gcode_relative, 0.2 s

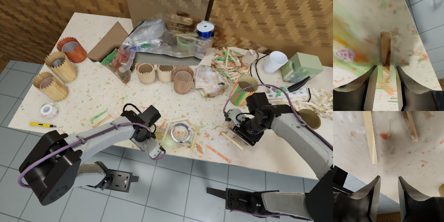R 248 -280 53, 0 -1 -100, 83 -56 0, 29. L 205 214 13, -1 0 -100, -85 53 1, 29. Camera 38 53 747, 39 6 -92, 15 -99 0

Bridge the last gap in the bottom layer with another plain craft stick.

T1 G91 G1 X0.0 Y0.0 Z0.0 A0.0 B0.0 C0.0 S30.1
T2 G91 G1 X0.7 Y0.3 Z-0.9 A0.0 B0.0 C0.5 S0.0
